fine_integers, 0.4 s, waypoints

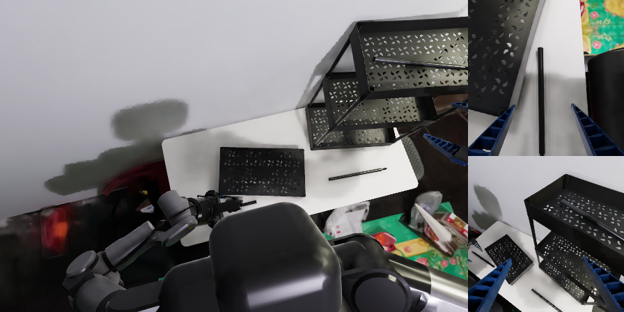R 242 -504 549, 71 41 -58, 51 -86 1, 101. L 202 20 79, -1 -50 -87, -100 0 1, 79. Camera 132 5 1160, 23 -6 -97, -24 -97 0
24221,-50439,54916,-25063,-6890,-12999,10100,20224,2010,7904,19261,-19277,5035,7913

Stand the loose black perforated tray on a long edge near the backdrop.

24221,-50439,54916,-25063,-6890,-12999,10100,20457,1905,8996,19198,-19271,5183,10100
